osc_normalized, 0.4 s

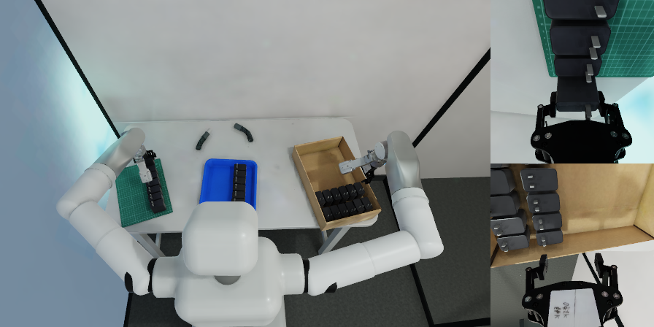R 454 -517 168, 21 2 -98, 95 24 21, 69. L 566 413 85, 31 11 -94, -34 94 -1, 56. Camera -164 -40 1218, 53 0 -85, 0 -100 0

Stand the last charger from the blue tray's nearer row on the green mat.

[0.000, 0.000, 0.000, 0.000, 0.000, 0.000, -1.00, -0.009, -0.005, -0.148, 0.009, -0.004, 0.005, -0.99]
